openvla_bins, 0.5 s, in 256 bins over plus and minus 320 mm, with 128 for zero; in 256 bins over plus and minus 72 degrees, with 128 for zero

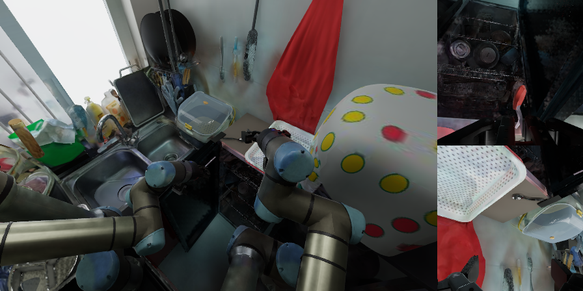R 149 -51 691, -3 -29 96, -100 3 -2, 88. L -62 103 839, 36 6 93, -84 -40 35, 9. Camera 1104, 0 -66 -75

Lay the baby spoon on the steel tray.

128 128 128 128 128 128 255 110 109 121 127 129 130 1
